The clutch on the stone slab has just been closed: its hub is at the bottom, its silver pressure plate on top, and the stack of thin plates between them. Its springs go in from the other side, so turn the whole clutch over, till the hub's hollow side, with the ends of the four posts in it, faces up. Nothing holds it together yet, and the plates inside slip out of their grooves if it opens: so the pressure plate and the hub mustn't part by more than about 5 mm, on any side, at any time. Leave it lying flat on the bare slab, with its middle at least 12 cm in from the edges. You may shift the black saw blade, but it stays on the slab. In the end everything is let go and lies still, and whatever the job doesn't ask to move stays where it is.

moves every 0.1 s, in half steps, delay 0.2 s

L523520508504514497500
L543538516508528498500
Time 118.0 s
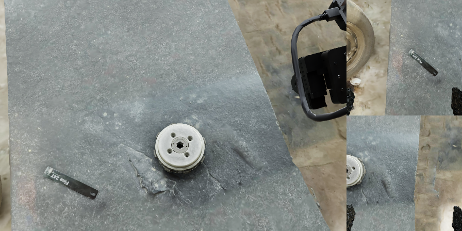C565 R555602314487590542596500528094 L427603279488590543596500528094

L543536516511528497500
L556524528520536497493
L562520536526540498493
L555516532523536499500
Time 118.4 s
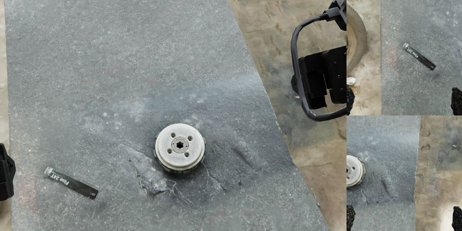C565 R555602314487590542596500528094 L431611279494591541598497520092

L561520535522540496500
L561520539525542495500
L554518534522538496500
L562520533525540495493
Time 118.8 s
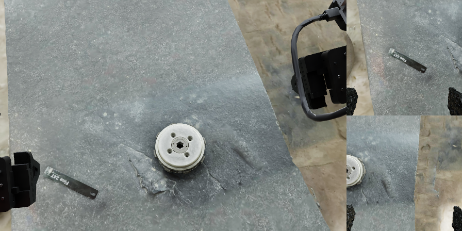C565 R555602314487590542596500528094 L439619282504589546600495503088

L566520538527544496493
L560514532525538495500
L563516534525542495500
L566518538528544495500
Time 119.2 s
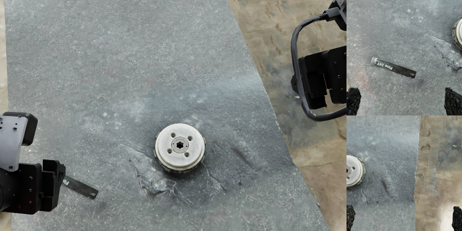C565 R555602314487590542596500528094 L448626285514586548599492485082

L558514531523538494500
L563516531524540493500
L567518536527544492500
L561518530523538492500
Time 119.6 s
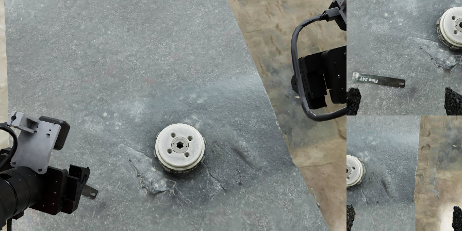C565 R555602314487590542596500528094 L454632288524583550595491469082

L567524531523542492500
L570528535523544492500
L562526529520540493500
L565530531521542491500
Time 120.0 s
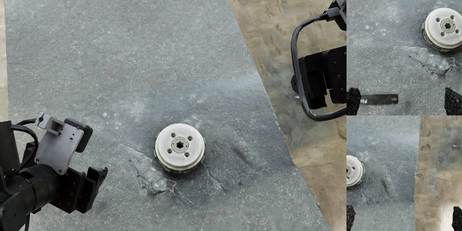C565 R555602314487590542596500528094 L463638291535579550588492453082

L569528532524544490500
L562522529521538491500
L564524525521540491500
L561520526521538491500
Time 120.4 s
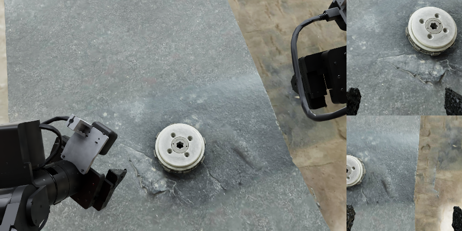C565 R555602314487590542596500528094 L471647294545576546578492438082

L562522524521540491500
L550514518516530491500
L543506514516528491500
L541504513515524490500
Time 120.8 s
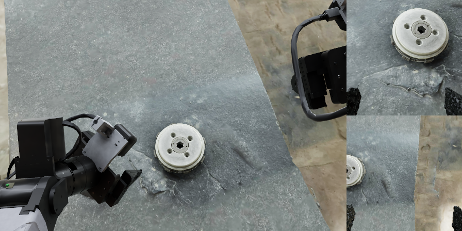C565 R555602314487590542596500528094 L477652297553573543568494427082

L543508509512526491500
L540510506509524491500
L537506504509522491500
L534504505509520491500
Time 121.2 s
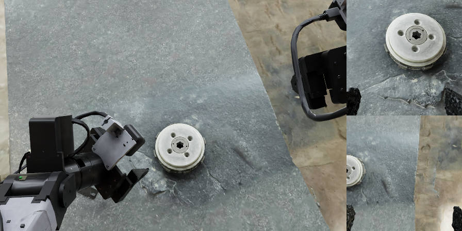C565 R555602314487590542596500528094 L480654299557571542562496422082

L532504504509518491500
L533504502507518490500
L530502500506516492500
L526500498505514491500
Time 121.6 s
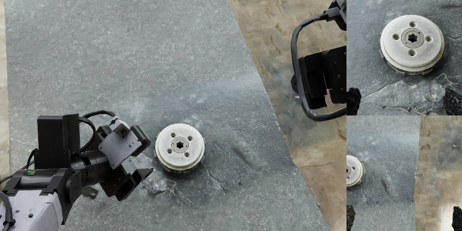C565 R555602314487590542596500528094 L482656300559570540558497419082

L522496496504512493500
L521496495504510493500
L519496494504510493500
L519496494504510493500
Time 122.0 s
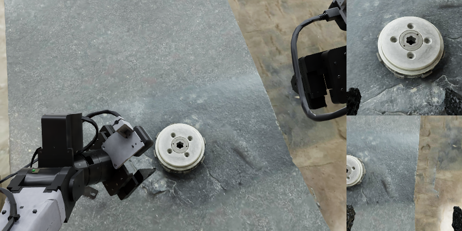C565 R555602314487590542596500528094 L483656300560569540556498417082

L516498495501508494500
L511500497500506496500
L506500497
hold
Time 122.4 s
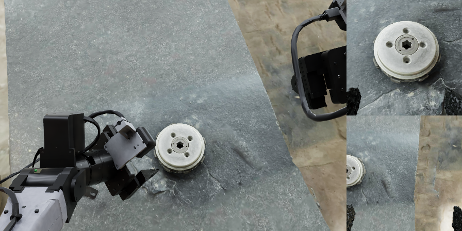C565 R555602314487590542596500528094 L485656300564567538553498415082

hold
hold
hold
R507524513495502513494
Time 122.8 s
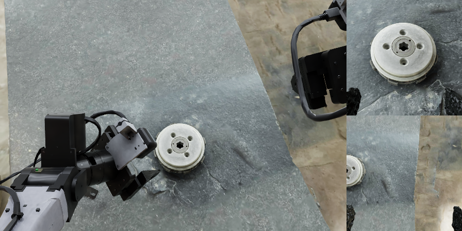C565 R555602314487590542596500528094 L486656300565566538552497415082

R514550525492506528494
R519572537487506541490
R509576546490502549493
R500562550496500550490 L500530500
R495554547500498550493 L503560499
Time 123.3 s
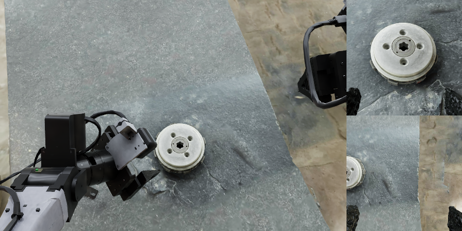C565 R560613317478591535597516519083 L486656300565566538552497415082

R491534538503496540500 L503566499
R494538537502496542493 L508568506
R496546541500498546493 L510560519506498501500
R502560542497500553493 L519544528509498500500
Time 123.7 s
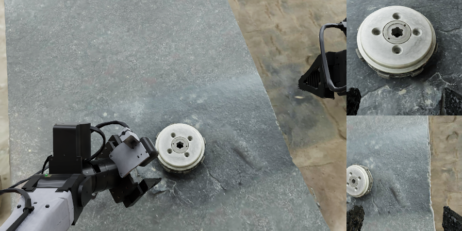C565 R562623323462587533593535514074 L486666297565568535552494415082

R504566543494502554500 L523530533506496501500
R501562544495502556500 L527506542508494502500
R501556544497502555500 L529498547506492501500
R501556544497504557500 L539496559506492501500
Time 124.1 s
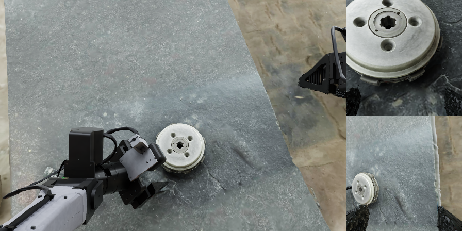C565 R566635329445578529583556506067 L491673298567566534549495413082

R503556540497506557500 L550494572506490501500
R502548539498506554500 L563494577504492500500
R502536538500506550500 L568494577504490497500
R503518536504504543500 L558494570504488497500
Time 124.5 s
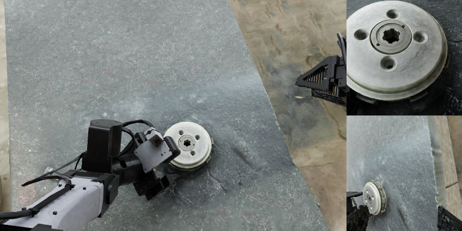C565 R568649335429565527567574498067 L500673304568565534547497412082

R503512536505504541500 L557494571504488497500
R502514530503504540500 L561496573503486499500
R498516521499502540500 L560496575504486500500
R490522510494498537500 L562496574504486500500
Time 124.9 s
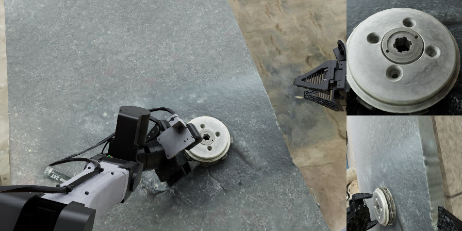C565 R570657340420554528555583496067 L511673312570563534546496411082

R485520503493494535500 L562496574504486497500
R483516498492494532500 L558496574504486497500
R480518494492492532500 L561496573505486498500
R478522490490490531500 L563498573504486497500
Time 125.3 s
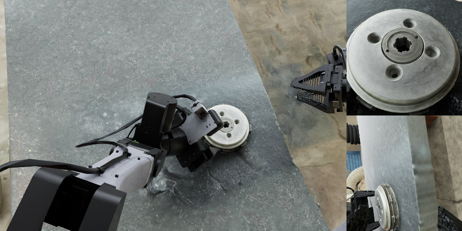C565 R570666342414546524546589495067 L523673319571561535546497411082

R476520489490490531500 L561498572504486500500
R479504489490494527500 L556498569503486499500
R482484491490500522500 L547500561502486501500
R485470494493502517500 L538502557499486502500
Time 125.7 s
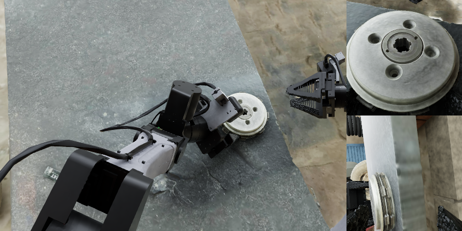C565 R569674342410540517539592496067 L534673327572559536546497411082

R488468498493504517500 L528502549498486504500
R488470498494504515500 L516504538498486504500
R489470499494504515500 L512504533498486504500
R489474499492504514500 L510506532500486504500
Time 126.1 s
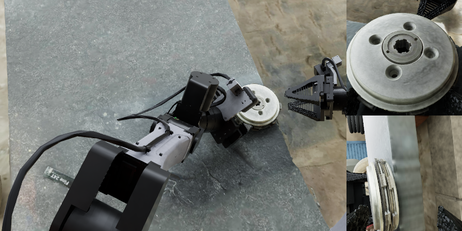C565 R568673341409538517538593496067 L540672332573558537547497412082

R490480497492502511500 L512504536500486504500
R492488494492502507500 L513506534500488504500
R493496492493500505500 L512504533500488504500
R495502493495500502500 L510506532500488504500
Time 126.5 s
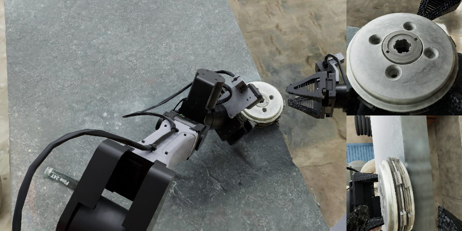C565 R568670342408534518534594495067 L542672333572558537548497412082

R497504494 L508506532500488504500
R497506496 L505506528498488504500
R498506495 L500506525498488504500
R500506496 L497506523500488504500
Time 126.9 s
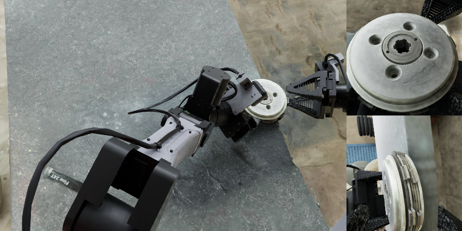C565 R567669341407533518532594494067 L545672335572558538548498412082

R500506496 L497506523500488504500
R501504498 L495506522500488504500
R501504498 L497506523500488504500
L497506519500490504500
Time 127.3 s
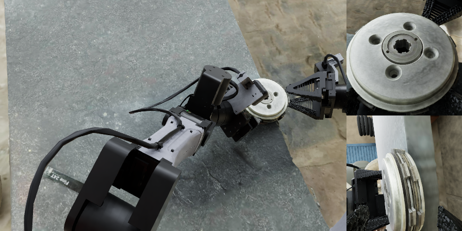C565 R567670341407533518532595493067 L545672335572558538548497412082

L494504515501492503500
L493504510499494502500
L493504505
L494502503
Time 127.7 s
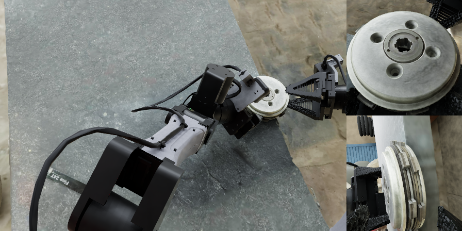C565 R567670341407532518532595492067 L545673337570559540551497414082

L494502503
L496502503
hold
hold
